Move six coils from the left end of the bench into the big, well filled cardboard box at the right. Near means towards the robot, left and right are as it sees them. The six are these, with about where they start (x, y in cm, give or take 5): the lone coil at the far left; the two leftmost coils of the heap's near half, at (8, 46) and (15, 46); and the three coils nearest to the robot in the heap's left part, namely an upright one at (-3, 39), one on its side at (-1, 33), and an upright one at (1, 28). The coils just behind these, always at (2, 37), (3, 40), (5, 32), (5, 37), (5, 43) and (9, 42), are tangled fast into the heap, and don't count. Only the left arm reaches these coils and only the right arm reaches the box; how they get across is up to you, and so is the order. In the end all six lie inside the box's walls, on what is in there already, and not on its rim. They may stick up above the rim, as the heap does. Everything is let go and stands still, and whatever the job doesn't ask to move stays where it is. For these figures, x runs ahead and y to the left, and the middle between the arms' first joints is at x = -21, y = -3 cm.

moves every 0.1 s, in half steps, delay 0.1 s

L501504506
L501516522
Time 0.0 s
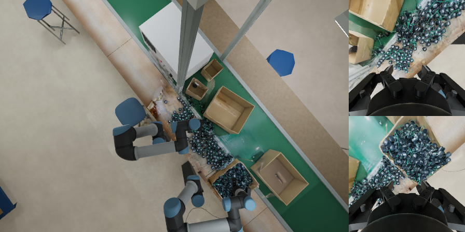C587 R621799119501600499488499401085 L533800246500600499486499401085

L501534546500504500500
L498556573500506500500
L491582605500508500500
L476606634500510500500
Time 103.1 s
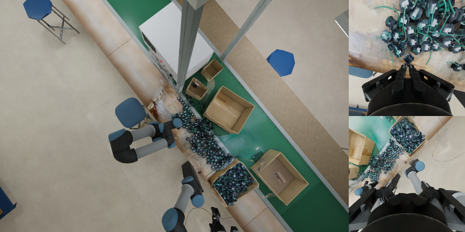C587 R556709113499600500489499401085 L500857241489599489580502440010

L580352426499538498490
L568388436500530500490
L580398424500532500490
L589404415500534500490
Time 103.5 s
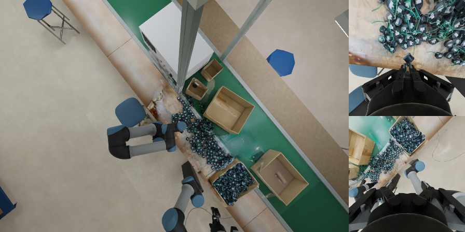C587 R556709113499600500489499401085 L509841233488599490571501429010

L604400404500538500490
L612396394500542500490
L589420415500532500490
L592418412500534500490
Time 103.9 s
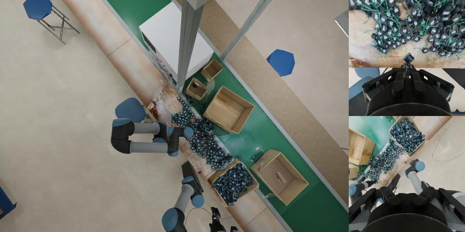C587 R556709113499600500489499401085 L521829222487599492559501419010

L595416410500534500490
L575434428500526500490
L555452448500520500490
L532472468500512500490
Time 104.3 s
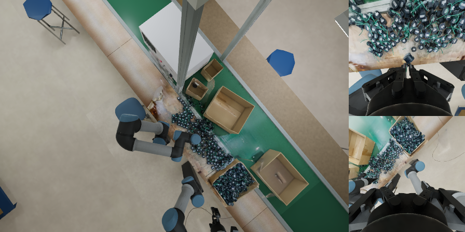C587 R556709113499600500489499401085 L530821213486599494548501412010

L517486484
L509492491
L505496496
hold
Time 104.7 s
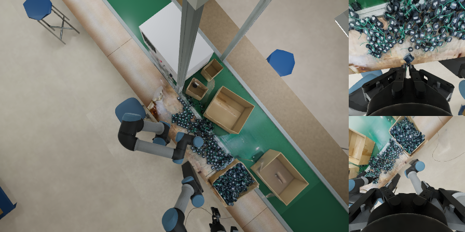C587 R556709113499600500489499401085 L532819211486599494546501411010

hold
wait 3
L508498498500502500490
L531486486499510498490
L567470469498522496490
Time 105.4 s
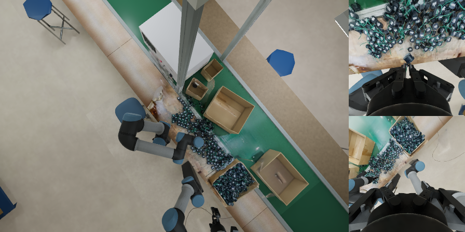C587 R556709113499600500489499401085 L533819210486599494545501411010

L611452445498538495490
L659438416497554493490
L702432383496570491490
L667448399496558491490
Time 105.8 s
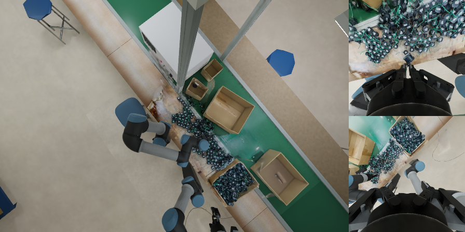C587 R556709113499600500489499401085 L547813203487599496529500404010

L692452372496566491490
L715464344497574488490
L674474370498560490490
L700484336498572490490
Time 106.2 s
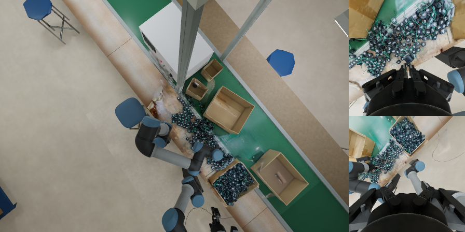C587 R556709113499600500489499401085 L571807188490599497501497400010

L713502303498580490490
L671506336498566492490
L686524305498574490490
L686542281498578490490
